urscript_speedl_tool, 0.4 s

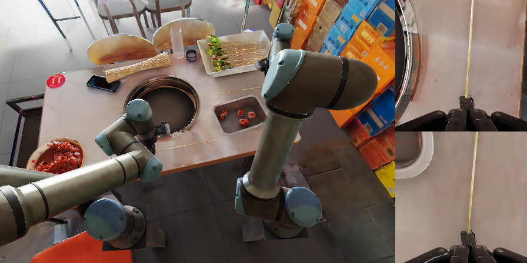R 336 895 761, 4 100 1, -24 0 97, 2. L -213 894 404, -4 100 0, 21 1 -98, 2. Camera 943, -2 88 48, 100 2 0

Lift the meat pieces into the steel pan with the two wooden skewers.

speedl(in_tool([0.004, 0.007, 0.054, 0.00, 0.00, 0.00]), a=5) # right
rq_move(255) # right
speedl(in_tool([-0.006, 0.004, 0.054, 0.00, 0.00, 0.00]), a=5) # left
rq_move(255) # left
